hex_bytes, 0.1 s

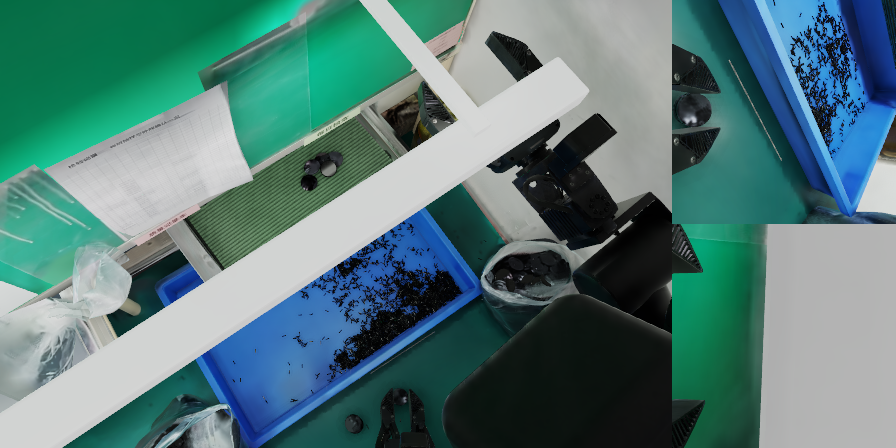R 136 604 412, -60 -14 79, 80 -5 60, 103. L 128 1183 17, 3 61 79, 100 0 -4, 31. Camera 1214, 0 95 30, 100 0 0

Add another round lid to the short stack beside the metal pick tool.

800800800800800800000800800800800800800918
